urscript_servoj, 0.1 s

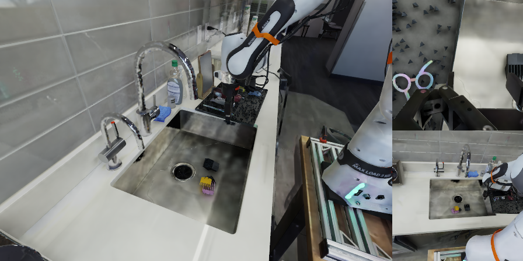R joints -29 18 5 -133 -6 146 -25, 449 -197 215, -12 1 -99, -9 100 3, 68. Camera 337 568 688, 26 -75 -60, -93 -37 5
servoj([-0.5047, 0.3214, 0.0946, -2.3224, -0.1044, 2.5403, -0.4306])
rq_move(58)

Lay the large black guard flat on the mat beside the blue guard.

servoj([-0.4508, 0.3394, 0.0993, -2.3908, -0.1187, 2.6421, -0.3474])
rq_move(48)
